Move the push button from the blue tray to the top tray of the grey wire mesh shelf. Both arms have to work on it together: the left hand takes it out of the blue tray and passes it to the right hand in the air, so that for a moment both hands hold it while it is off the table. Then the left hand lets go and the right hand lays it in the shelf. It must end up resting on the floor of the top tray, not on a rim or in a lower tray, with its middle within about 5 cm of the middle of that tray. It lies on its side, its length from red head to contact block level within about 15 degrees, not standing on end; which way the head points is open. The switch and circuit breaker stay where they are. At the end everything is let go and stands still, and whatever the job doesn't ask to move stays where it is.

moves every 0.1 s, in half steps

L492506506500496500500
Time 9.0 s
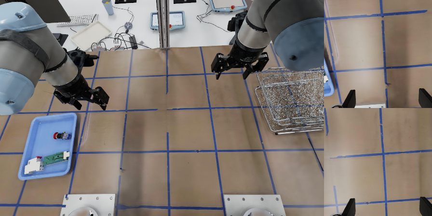C566 R552617328502600500600498495087 L431623303500599488600499495088

L472526518502482502500
L440554538502460502500
L398590556504436504500
L356624568506410506500
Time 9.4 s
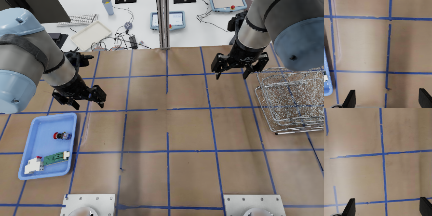C566 R552617328502600500600498495087 L424628307501599490600500509088

L316654568506388508500
L348626552506408506500
L324642540506396506500
L306654522506386506500
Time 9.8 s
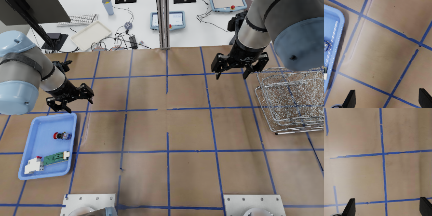C566 R552617328502600500600498495087 L405645314502600493587502549088

L342624512504408504500
L322640496506394506500
L314646476506386506500
L304656458506376506500
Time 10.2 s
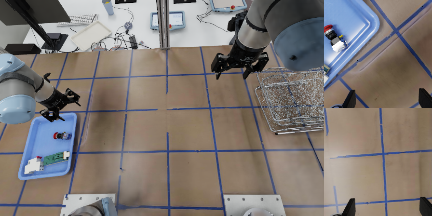C566 R552617328502600500600498495087 L383661314502600496557502582088

L346622460504402504500
L354616448504404504500
L372604444504412504500
L386594442504420504500
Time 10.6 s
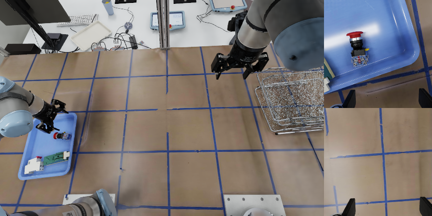C566 R552617328502600500600498495087 L364676308501600498519501598088

L410574450504436504500
L440550464502456502500
L466530478502474502500
L482516488500486500500
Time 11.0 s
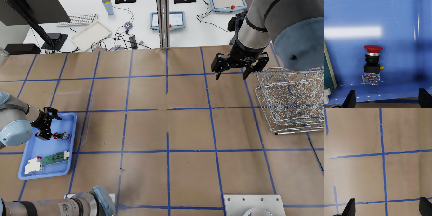C566 R552617328502600500600498495087 L356683304500600500497500600088

L492508494500494500500
L496504498
hold
hold
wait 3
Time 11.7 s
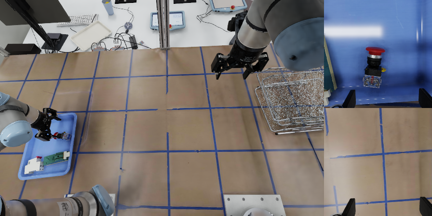C566 R552617328502600500600498495087 L355684303500600500495500600088

R500500500500500508500 L492508496500502500463
R498500500498498516500 L486514490500506500463
R498500500498498532500 L478522486500508500463
R496498500498496546500 L474526484500510500490
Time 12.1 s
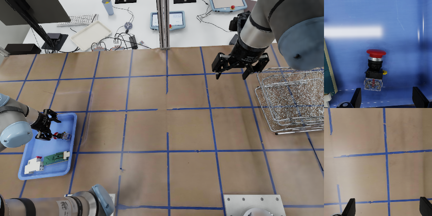C566 R552618328498600499600502495087 L354685303500600500496500600074

R496496498496496556500 L470530482500512500477
R496496500496496564500 L470532482500512500493
R496494500496496566500 L470532482500512500500
R496494500498496566500 L470532482500512500500
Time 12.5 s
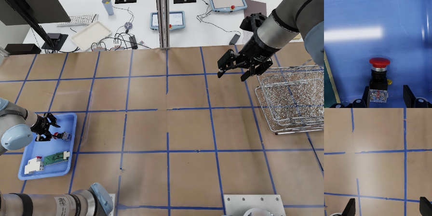C566 R552618327474597497597525497087 L351689300500600500501500600051

R496494500498498552500 L478524486500510500500
R496494500498498550500 L480526488500508500500
R496494500498498548500 L484526490
R498494500498498544500 L486526492
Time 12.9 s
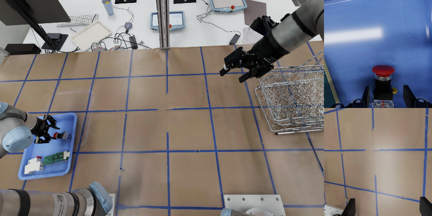C566 R551617327451587495587549498087 L348692299500600500505500600051

R498496500498498542500 L490526494
R498496500498498540500 L494526496
R498498500498498538500 L496526498
R498498502498498534500 L498524498
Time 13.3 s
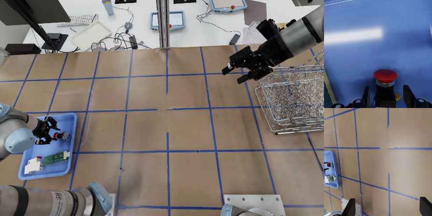C566 R550617327437577494578563498087 L347695298500600500505500600051

R500498502498498532500 L498522498
R500498502498498530500 L498520500
R500498500498498528500 L500518500
R500498500498498526500 L500518500
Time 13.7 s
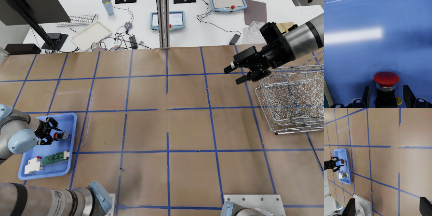C566 R550617327428569492569572498087 L346698298500600500505500600051

R500498500500498524500 L500516500
R500498500500498520500 L500514500
R500498502500500516500 L500510500
R500500500500500516500 L500510500
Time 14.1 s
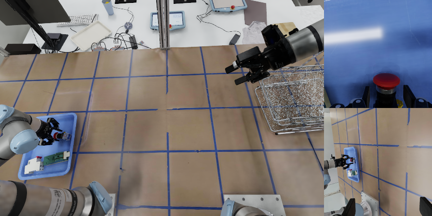C566 R550616327422562492562578498087 L346700298500600500505500600051

R500500500498500516500 L500510500
R500500500498500518500 L500510500
R500498500498498518500 L500508500
R500498502498498518500 L500508500
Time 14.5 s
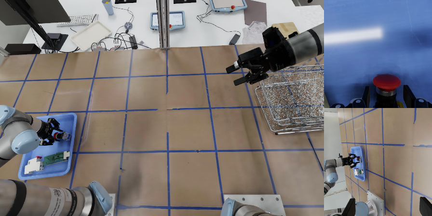C566 R550617327418556491557582498087 L346701298500600500505500600051

R500498502500498518500 L500508500
R500498502500500518500 L500508500
R500498502500500516500 L500508500
R500498502500500520500 L500508500
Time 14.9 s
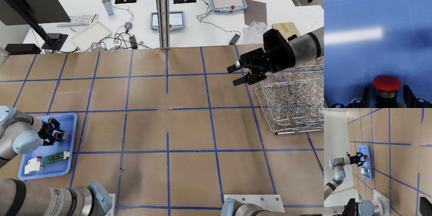C566 R550616327414551490551586498087 L346702298500600500505500600051

R500498500498498524500 L500508500
R500496500498498528500 L500508500
R500496502498498530500 L500508500
R500496502498498532500 L500504500500502500460
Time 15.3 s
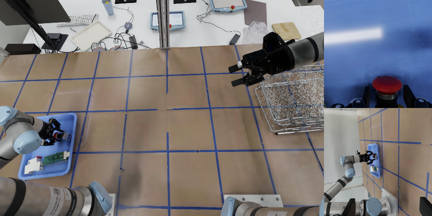C566 R550616327410542489542590497087 L346702298500600500505500600051

R500496502498498534500 L500500500500502500460
R500496502498500526500 L500500500500500500460
R502498502500500518500
R502498502500500510500 L500498500500500500463
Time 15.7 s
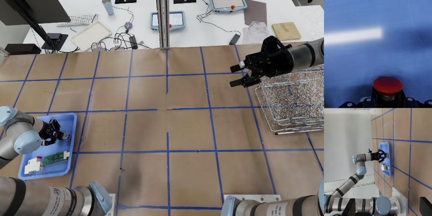C566 R549616327405530488530595497087 L346703298500600500506500600030

L500498500500500500470
L500498500500500500470
L500498500500500500470
hold
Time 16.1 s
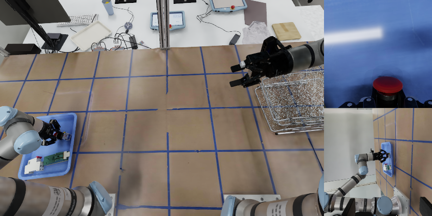C566 R550616327405528488529596497087 L346703298500600500506500600030

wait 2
L500484500
L500470500
L504430502506512492490
L506396504512524482490
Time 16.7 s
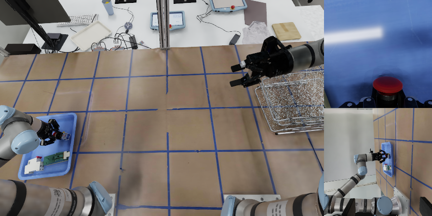C566 R550616327405528488529596497087 L347699298501600500507500600030

L518362506516534474490
L530338508520540468490
L548338510522544466490
L562346514524546464490
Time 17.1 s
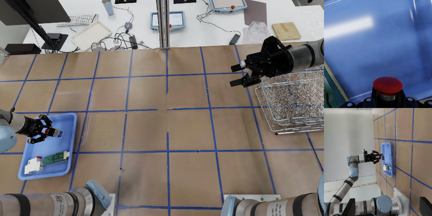C566 R550616327405528488529596497087 L349684298512599505520493598030

L554386512518536472490
L538424508514524480490
L522456506508514490490
L510478504504506496490
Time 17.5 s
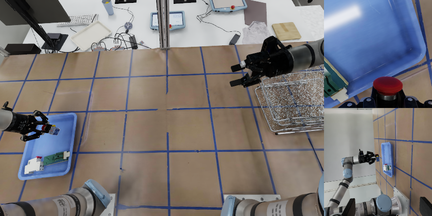C566 R550616327405528488529596497087 L355671300524596510532482593030

L504488502
L502494502
hold
hold
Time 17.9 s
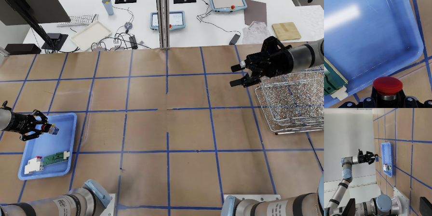C566 R550616327405528488529596497087 L355670300525596510533482593030

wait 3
L506502506502502498490
L524500522506508494490
L554496550510516488490
L592492582518528480490
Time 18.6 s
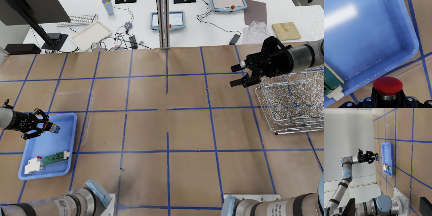C566 R550616327405528488529596497087 L358670303527596512535479591030

L636484612526538470490
L682476638534548462490
L726464654540556454490
L688470622532546462490
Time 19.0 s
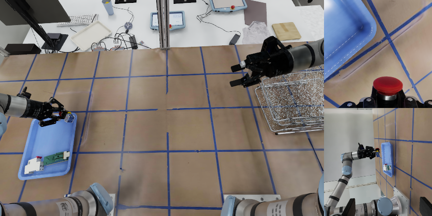C566 R550616327405528488529596497087 L377667318542589517547462580030

L720458626536550456490
L754446626540554450490
L708454598532544458490
L750440600538550450490
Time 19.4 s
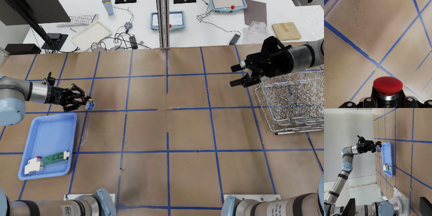C566 R550616327405528488529596497087 L404662333562576519553442562030

L688454570526536462490
L734438572532542452490
L780420570536546442490
L734432554530538452490
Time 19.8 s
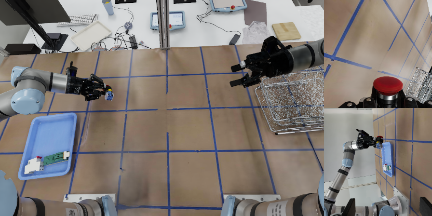C566 R550616327405528488529596497087 L432654342578560516549425544030

L772416548534542442490
L702438530524530456490
L740422524528532448490
L772410514530534440490
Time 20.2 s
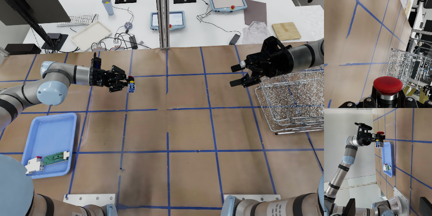C566 R550616327405528488529596497087 L461645347591541510537411527030

L724424508524526450490
L750414498524528442490
L762410486524526438490
L708428486518520450490
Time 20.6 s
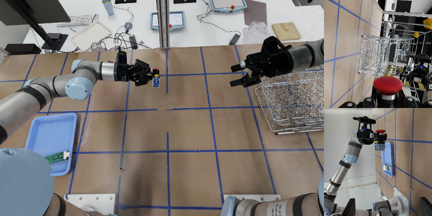C566 R550616327405528488529596497087 L491635347598517501517402513030

L720424474516518446490
L722426466514516446490
L728424456512514444490
L726428450510512444490
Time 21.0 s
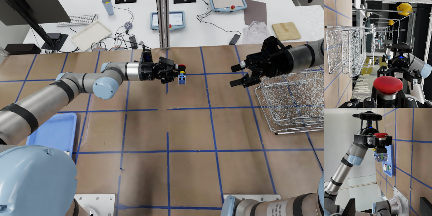C566 R550616327405528488529596497087 L518625344600495494495400506030

L706438450508508448490
L676450452506506456490
L640462460504504464490
L600476470502502474490
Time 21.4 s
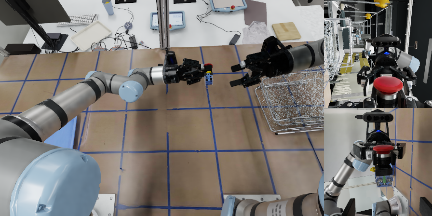C566 R550616327405528488529596497087 L540618338597476491476403503030

L564486480500500484490
L536494490500500492490
L518500496
L508502500
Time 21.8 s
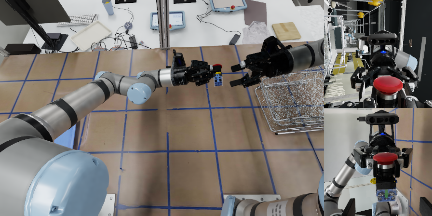C566 R550616327405528488529596497087 L546617336595471490471404503030

L504504502
L502504502
hold
hold
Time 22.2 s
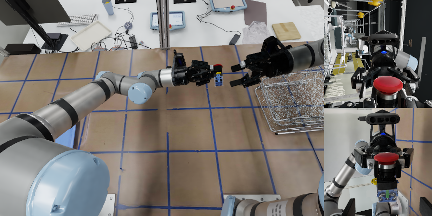C566 R550616327405528488529596497087 L547617336595471490471404503030

hold
hold
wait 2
R496502498500500500472 L502498500
R492504498500498500472 L504496498
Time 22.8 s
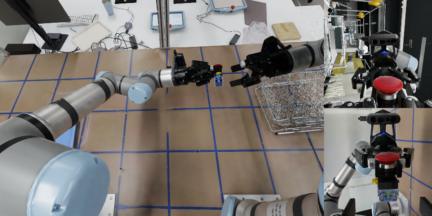C566 R550616327405528488529596497087 L547617336595471490471404503030

R488504498500498500472 L508496498
R486506496 L510496498
R490504498498498500484 L508496498
R490506498 L508496498
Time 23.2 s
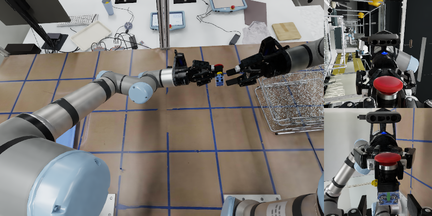C566 R548616327405528487529596497059 L547617336595471490471404503030

R490504498 L508496498
R490506498498498500500 L508496498
R492506498 L508496498
R492506498 L508498500
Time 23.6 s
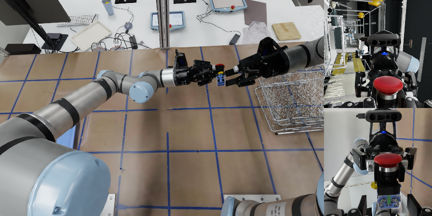C566 R547616327405528487529596497059 L548616336595471490471404503030

R492506498500498500500 L508498500
R492506498 L508498500
R492506498 L508498498
R492506498500496500500 L508498498
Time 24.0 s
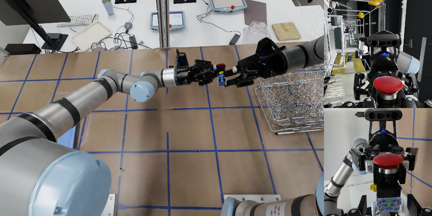C566 R546617326405529486529596497059 L549616336595471490471404503030

R492506498 L506498498
R494506498 L506498498
R494506498 L506498500
R494504498 L506498500
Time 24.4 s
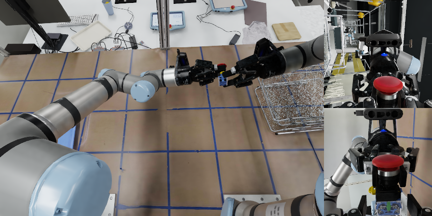C566 R545617326405528485529596497059 L550616336595471490471404503030

R494504498 L508498500
R494504498498498500460 L506500498
R496504498498498500460 L504500498
R498504500498498500460
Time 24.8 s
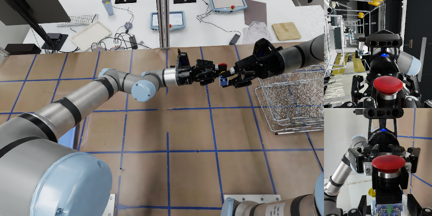C566 R545618326405528484529596497054 L550616336595471490471404503030

R498502500
R500502500500500500460
R500500500500500500463
R500500500500500500463
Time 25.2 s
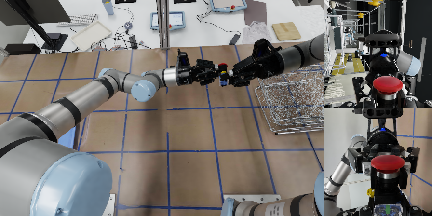C566 R545618326406528484529596497038 L550616336595471491471404503030

R500500500500500500463
hold
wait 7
L502500500500500500540
R502500500 L504500498500500500540
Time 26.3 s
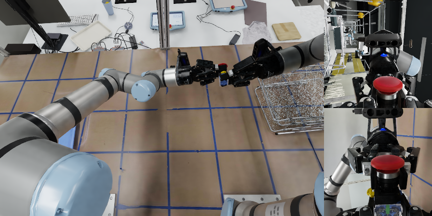C566 R545618326406528484529596497038 L550616336595471491471404503030

L504500498500500500540
L504500498500500500540
R506498500 L500500500500500500540
R510498500 L494500502500500500535
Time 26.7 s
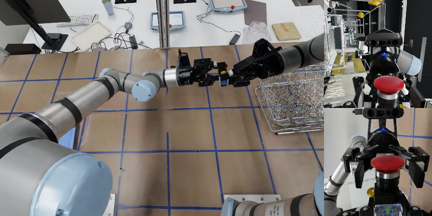C566 R545618326406528484529596497038 L551616335595471490471404503069

R512496498 L492502504500500500519
R514496498 L490502504500500500518
R514496498 L488504504498500500512
R512498500 L488506502
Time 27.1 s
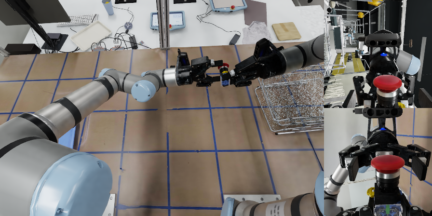C566 R546617326406528484529596497038 L550616336595471490471404503087

R510498500 L488504502
R510498500 L488504502
R510498500 L490504500
R510498500 L490502500
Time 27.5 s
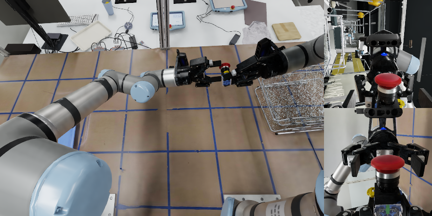C566 R547617326406528484529596497038 L549616336595471490471404503087

R510498500 L490502500
R510498500 L490502500
R510498500 L488500502
R510498500 L488500502
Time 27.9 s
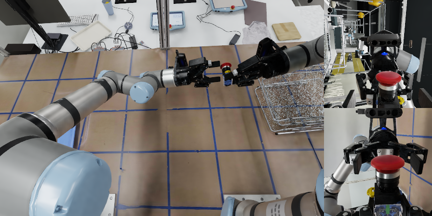C566 R548617326406528484529596497038 L548617336595471490471404504087

R510498500 L488500500
R510498500 L488500500
R508498500 L492498500
R506498500 L494498500
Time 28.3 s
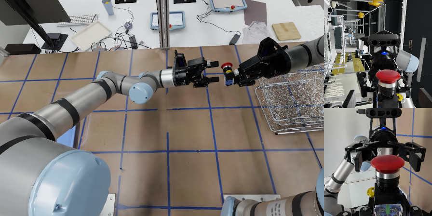C566 R549617325406528484529596497038 L547617336595471491471404504087

R506500500 L496498500
R504500500 L496498500
L496498500
hold
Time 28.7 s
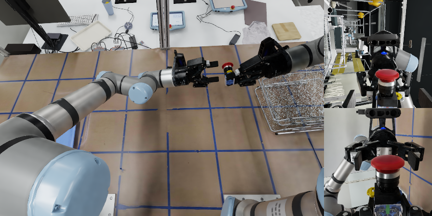C566 R549617325406528484529596497038 L547617336595471491471404503087

hold
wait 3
R502504498502498500490
R512514496510494496490
R528530494524486490490
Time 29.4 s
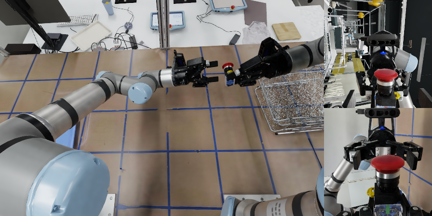C566 R550617325406529483530595499038 L547617336595471491471404503087

R548552492540478484490
R572574490556468476490
R598596490570458468490
R624612494580448460490
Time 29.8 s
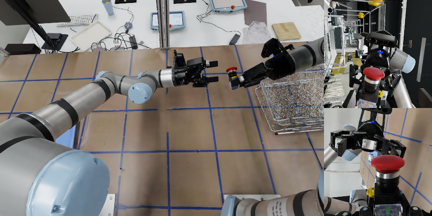C566 R557625324411541480537590522038 L547617336595471491471404503087

R652624500588438452490
R680630510592430444490
R708632522592424438490
R732626532588418430490
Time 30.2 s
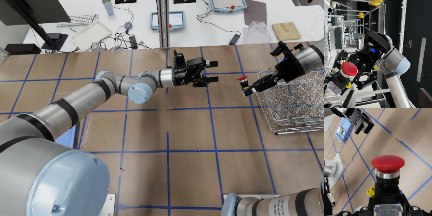C566 R577641325429567478541565564038 L547617336595471491471404503087

R684592528566438444490
R698580534560436440490
R712564538556436436490
R736552542554430428490
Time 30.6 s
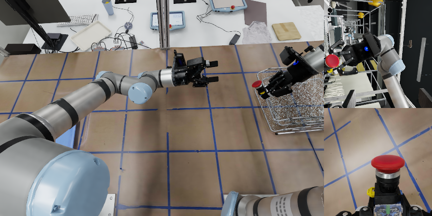C566 R602652329455588483532534588038 L547617336595471491471404503087

R752536544550430424490
R754518542542432422490
R742500538534438424490
R722484530526446428490
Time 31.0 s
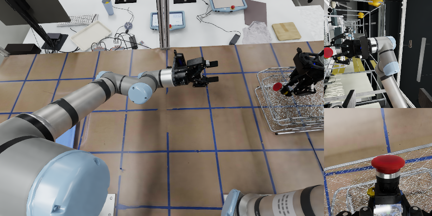C566 R632656334488599493512508599038 L547617336595471491471404503087

R692474522518456436490
R654470514512466448490
R612474508508476460490
R570480504506486474490
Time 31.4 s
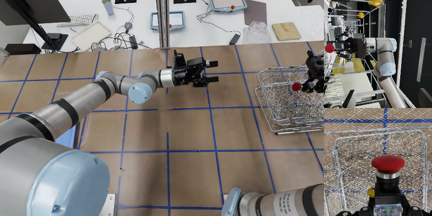C566 R652653337512599499497501600038 L547617336595471491471404503087

R540486502504492486490
R520492502502496492490
R510494500
R504496500
